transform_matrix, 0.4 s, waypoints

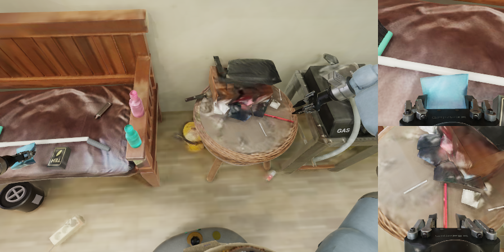R 541 -570 120, 25 40 -88, 86 -51 1, 35. L 627 645 58, 59 3 -81, 5 -100 0, 63. Camera 120 27 939, 48 -11 -87, -23 -97 0
right matrix: 0.445 0.860 0.249 0.541 0.759 -0.510 0.404 -0.570 0.474 0.010 -0.880 0.120; gripper: 0.035
left matrix: 0.805 0.049 0.591 0.627 0.039 -0.999 0.029 0.645 0.592 -0.001 -0.806 0.058; gripper: 0.063

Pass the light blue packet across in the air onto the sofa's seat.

right matrix: 0.447 0.861 0.244 0.554 0.760 -0.509 0.405 -0.551 0.472 0.004 -0.881 0.056; gripper: 0.034
left matrix: 0.807 0.049 0.588 0.626 0.040 -0.999 0.030 0.645 0.589 -0.001 -0.808 0.030; gripper: 0.022
